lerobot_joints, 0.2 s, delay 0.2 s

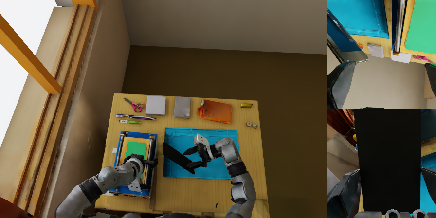R joints -56 -36 31 26 31 45 87, 267 -32 125, -30 87 -40, 82 1 -58, 76. L joints -133 99 -117 -38 28 -30 -40, 251 123 193, 53 -27 -81, 14 96 -23, 81. Camera 48 44 1086, 41 3 -91, 7 -100 0
{"right_j1.pos": -56.2, "right_j2.pos": -35.7, "right_j3.pos": 31.4, "right_j4.pos": 26.2, "right_j5.pos": 30.8, "right_j6.pos": 44.6, "right_j7.pos": 86.6, "right_grip.pos": 93, "left_j1.pos": -132.7, "left_j2.pos": 99.4, "left_j3.pos": -117.1, "left_j4.pos": -38.2, "left_j5.pos": 27.5, "left_j6.pos": -29.9, "left_j7.pos": -40.0, "left_grip.pos": 99}

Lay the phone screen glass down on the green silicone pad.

{"right_j1.pos": -46.4, "right_j2.pos": -28.6, "right_j3.pos": 19.3, "right_j4.pos": 32.8, "right_j5.pos": 61.6, "right_j6.pos": 56.2, "right_j7.pos": 85.6, "right_grip.pos": 80, "left_j1.pos": -137.0, "left_j2.pos": 93.5, "left_j3.pos": -110.4, "left_j4.pos": -32.8, "left_j5.pos": 15.0, "left_j6.pos": -28.6, "left_j7.pos": -27.0, "left_grip.pos": 100}
